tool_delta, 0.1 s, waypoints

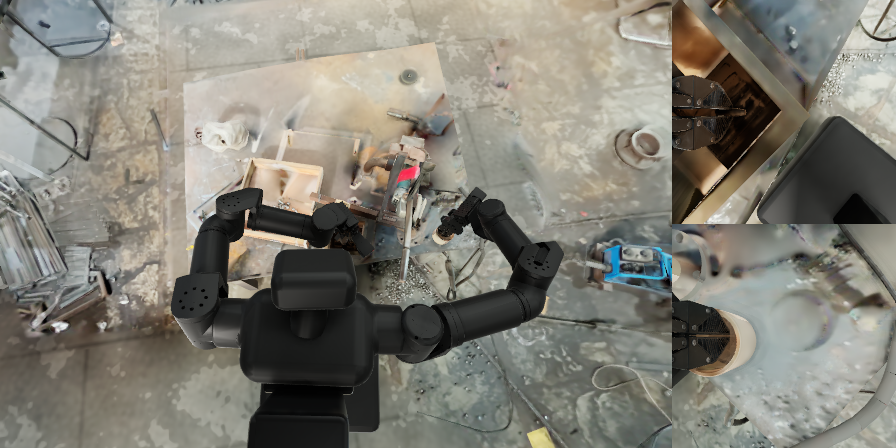R 439 1209 349, 0 100 0, 75 0 -66, 3. L 58 1185 316, 7 100 -2, -79 5 -61, 9. Camera 1254, 1 95 30, 100 -1 0

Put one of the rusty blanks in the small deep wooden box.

R500503502501500500497 L501502512500500500491
